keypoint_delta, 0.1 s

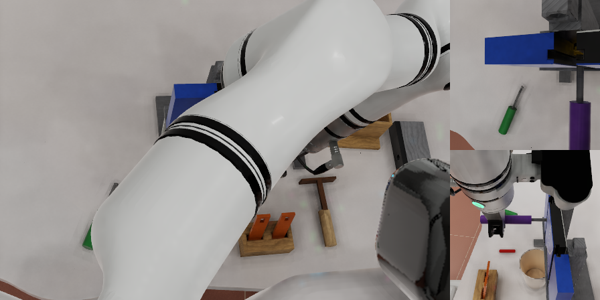R 327 606 395, -64 76 -9, -13 0 99, 38. L 131 700 264, -47 88 -11, 87 48 11, 17. Camera 860, 17 90 40, 98 -18 0

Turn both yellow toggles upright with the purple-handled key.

R500500500500500496499500505 L500502499481490501511505505
